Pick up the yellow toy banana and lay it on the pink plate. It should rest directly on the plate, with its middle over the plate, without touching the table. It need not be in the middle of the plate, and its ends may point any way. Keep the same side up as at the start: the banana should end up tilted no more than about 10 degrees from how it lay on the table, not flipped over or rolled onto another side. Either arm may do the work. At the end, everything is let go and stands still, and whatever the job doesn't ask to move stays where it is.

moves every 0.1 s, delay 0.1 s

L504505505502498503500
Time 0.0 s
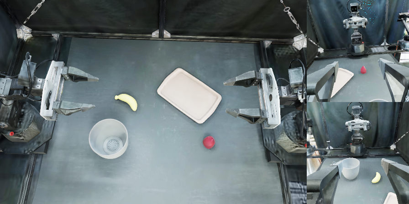C566 R544645319400495504504500600067 L464647323600495494494503400068

L508509510504496506500
L514517518507493512500
L518519526509491515500
L518520529509490517500
L517522530509491517500
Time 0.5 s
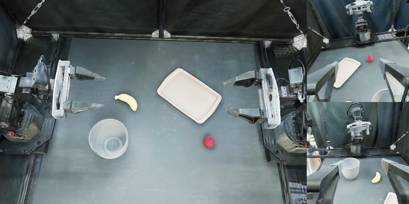C566 R544645319400495504504500600067 L468655328599510500499513401068

L515523529509492518500
L514523529508493518500
L512524528507494519500
L511525527507496519500
L509526526507498520500
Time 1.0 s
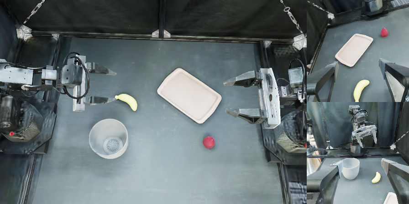C566 R544645319400495504504500600067 L473668338592538511500527404068

L507527526506499520500
L505527524504500520500
L505527523502501519500
L504527520500504518500
L502527519498505518500
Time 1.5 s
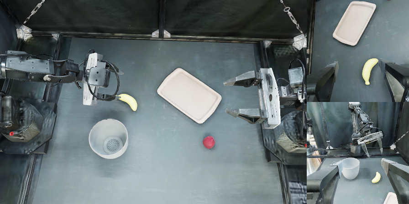C566 R544645319400495504504500600067 L475684347574565514486535407068

L501526517495506517500
L501525515494507516500
L501524513492509514500
L501521511492509512500
L502511509494506507500
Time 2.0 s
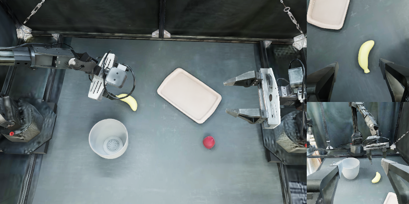C566 R544645319400495504504500600067 L474699352553585500463523410068

L504507507493506504500
L504506506493507503500
L504505507493506502500
L503502507495504501500
L504500506495504500500
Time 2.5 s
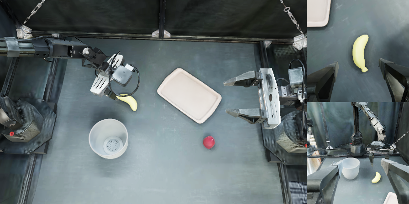C566 R544645319400495504504500600067 L474706353543589485451509414068

L505499506494505499500
L504500507494505498500
L504499507494504498500
L504499506494504498500
L505496505497502498500
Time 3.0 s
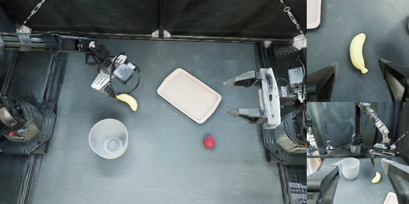C566 R544645319400495504504500600067 L474710354539588473443500418068

L505493505
L505492505
L504492504
L504492504
L504492504
L504492504
L504492504
L504492504
L503493504
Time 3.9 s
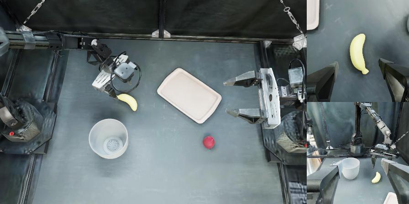C566 R544645319400495504504500600067 L474710354538588471441498419068

L502494503
L502494503
L502494503
L502495503
L501496502
L501497501
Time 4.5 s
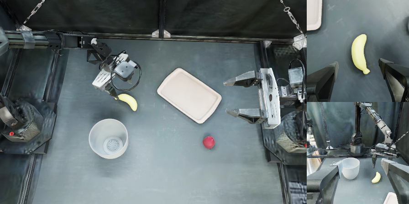C566 R544645319400495504504500600067 L475709355539587471442499419068

L501497501
L501497501
L501497501
L501497501
L501497501
L501498501
L501497501
hold
L501498501
L501498501
L501498501
L501506501
L501514500
L503526498
L503536494499499501500
L503536491
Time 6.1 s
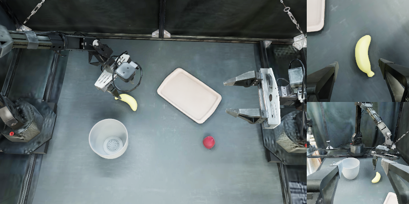C566 R544645319400495504504500600067 L477713356541587472442502419068

L503532489
L502524490
L500519491
L498513492498500502460
L497509492498500502460
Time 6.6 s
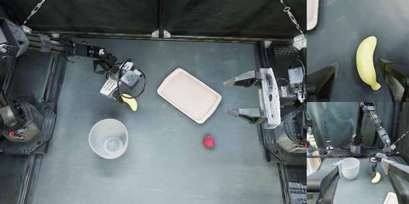C566 R544645319400495504504500600067 L479722355542587472443501418061

L497506493499501501460
L496505493499501501465
L496505493499501502474
L496505493499501502475
L496505493499501502475
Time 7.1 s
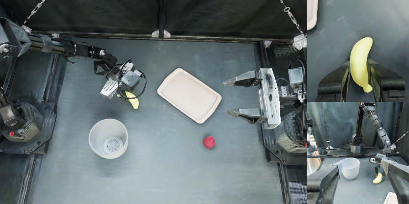C566 R544645319400495504504500600067 L479723355542586472443501418025

L496505493
L497492493
L499480494
L515466496
L531457500
L539466500
L541476501
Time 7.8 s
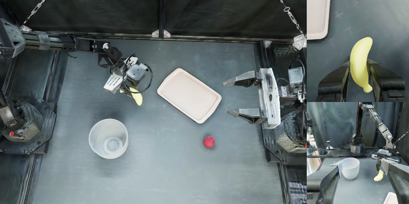C566 R544645319400495504504500600067 L485712355541587471444499417025

L541486501
L541492501
L543495502
L543496502
L529497500
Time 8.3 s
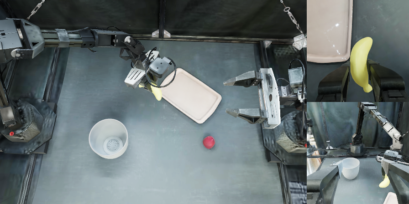C566 R544645319400495504504500600067 L503707356540587471443499418025

L528498500
L535500501
L542500501
L530498498
L529500498
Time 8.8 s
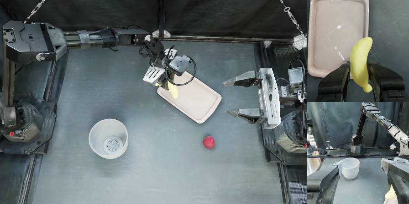C566 R544645319400495504504500600067 L517707358540587471443499418025

L534502501
L537503500
L529501498
L522504497
L518507498
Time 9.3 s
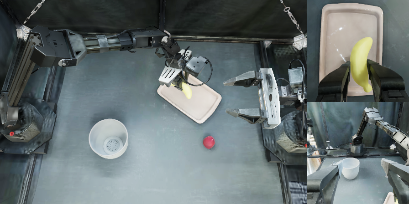C566 R544645319400495504504500600067 L529710359539587471443499418025

L516507498
L515505496
L513503496
L511502495
L510500496
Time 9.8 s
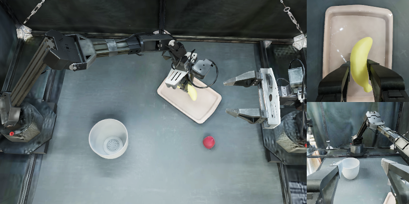C566 R544645319400495504504500600067 L534715360539587471443499418025

L510500496
L510500497
L509500496
L506497495
L505494495
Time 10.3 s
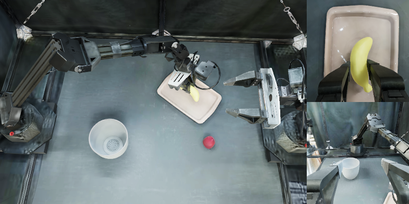C566 R544645319400495504504500600067 L536718360539588471443498418025

L504494495
L504494495
L504493495
L504493495
L505493495
L504494496
L503495498
L501496500
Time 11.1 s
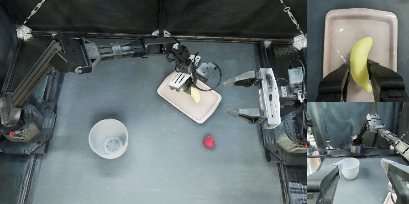C566 R544645319400495504504500600067 L537717359539587471443499418025

L502495500
L501497500
L501497500
L501496499
L501497499
L501497499
L501497499
L501497500
L501497499
L501497500
L501497499
L501497500
L501498499
L500498500
L500498500
L501500500
L500503500
L500503500
L498507499
L498509499
L497510498
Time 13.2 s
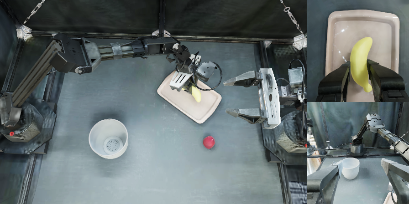C566 R544645319400495504504500600067 L538717359541587472444500417025

L496512498
L495514498
L496513498
L496514498
L496514498
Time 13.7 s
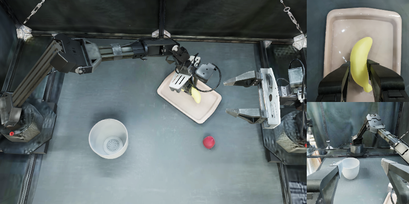C566 R544645319400495504504500600067 L538719359541587472444500417025

L496515498
L495514498
L495514498
L495513498
L495515498
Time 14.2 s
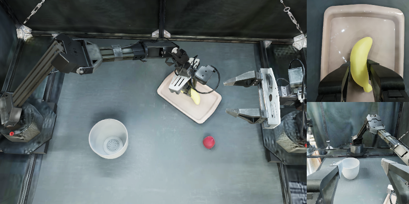C566 R544645319400495504504500600067 L538722359541587472443501418025

L495515498
L500500500500500500490
L500500500
hold
hold
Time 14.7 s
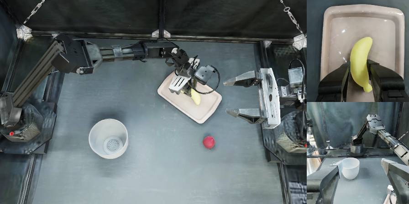C566 R544645319400495504504500600067 L538722359542586472443501418025

L500502500
L500502500
L499502500
L499502500500500500524
L499502500500500500524
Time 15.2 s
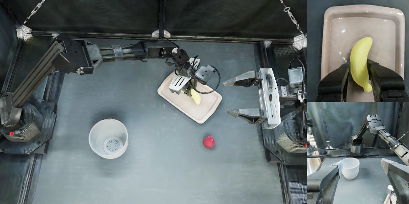C566 R544645319400495504504500600067 L538722359542587472443501418026

L499501500500500500519
hold
hold
hold
L499502500
L497489500500500500521
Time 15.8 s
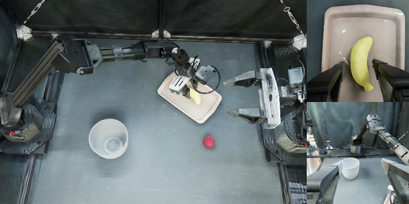C566 R544645319400495504504500600067 L538722359542586472443501418047

L495477501500500500521
L489458506500500500512
L484444510
L478444515
L473450520
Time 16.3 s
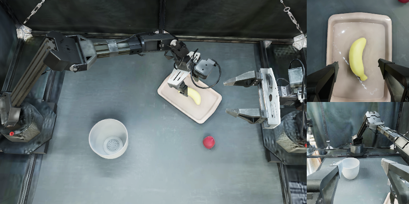C566 R544645319400495504504500600067 L536710359541586471442501419067

L473461521
L475468518
L483481512
L490491506
L495496504
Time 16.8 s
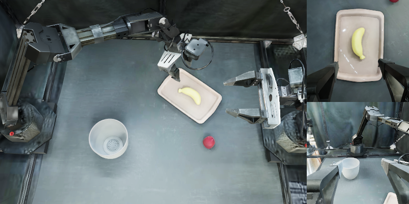C566 R544645319400495504504500600067 L528696365542586472443501418067

L496497504
L496497503
L496497503
L496497503
L497497503
L497497503
L497496503
L497497503
L497497503
L497496504
L497496503
L497496504
L497496503
L497496503
L497496503
L497496504
L497496503
L497498503
L497498503
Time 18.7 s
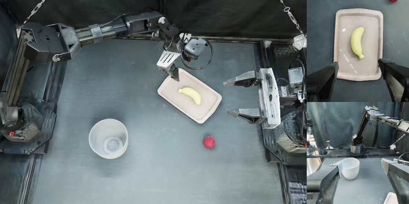C566 R544645319400496504504500600067 L527696365542586472443501418067

L497498504
L498498504
L498498504
L498497504
L498497504
L498497504
L498498503
L499499502
hold
